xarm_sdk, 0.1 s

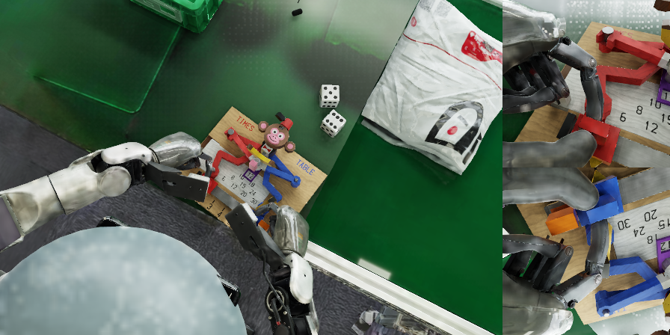R 324 -4 56, 3 68 -73, 100 -5 -1, 9, tips 89 106 103, 39 129 129, 15 103 70, -4 109 76, -20 104 68. L 346 128 56, -10 -58 -81, -99 16 1, 9, tips 90 -113 94, 40 -130 128, 15 -102 70, -3 -112 70, -17 -107 70. Camera 141 -94 1157, 24 13 -96, 47 -88 0
right.set_servo_cartesian([323.8, -3.6, 55.6, -179.1, -43.3, 86.3])
right.set_gripper_position(87)
right.move_thumb(88.7, 106.2, 102.8)
right.move_index(39.1, 128.6, 129.1)
right.move_middle(14.8, 103.2, 69.6)
right.move_ring(-3.6, 108.7, 76.2)
right.move_little(-19.6, 104.4, 68.1)
left.set_servo_cartesian([345.9, 127.7, 56.1, 179.5, -36.0, -99.1])
left.set_gripper_position(86)
left.move_thumb(90.3, -112.9, 94.3)
left.move_index(39.7, -129.6, 128.0)
left.move_middle(15.2, -101.6, 69.9)
left.move_ring(-2.6, -112.0, 70.2)
left.move_little(-17.0, -107.0, 70.0)

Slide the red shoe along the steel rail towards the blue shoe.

right.set_gripper_position(0)
right.move_thumb(88.8, 106.1, 102.8)
right.move_middle(14.8, 103.2, 69.7)
left.set_servo_cartesian([340.6, 115.4, 56.1, 179.5, -36.5, -99.6])
left.set_gripper_position(0)
left.move_thumb(90.4, -112.9, 94.4)
left.move_middle(15.2, -101.6, 70.1)
